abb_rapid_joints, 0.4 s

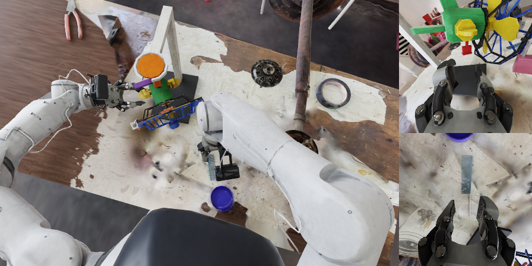R joints -134 96 132 -83 -107 -24 -65, 351 -3 82, -23 -5 -97, -41 91 5, 44. L joints 11 -21 6 -74 62 -40 64, 466 272 153, 29 -96 -3, -91 -27 -32, 35. Camera 203 4 833, 27 7 -96, 26 -97 0
T_ROB_R: MoveAbsJ [-133.6,95.7,132.1,-83.1,-107.4,-24.5,-65.0], vmax, fine, tool0;
T_ROB_R: g_MoveTo 43.9;
T_ROB_L: MoveAbsJ [11.2,-21.0,6.1,-73.5,62.3,-40.1,64.0], vmax, fine, tool0;
T_ROB_L: g_MoveTo 34.5;

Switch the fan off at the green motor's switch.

Stop;
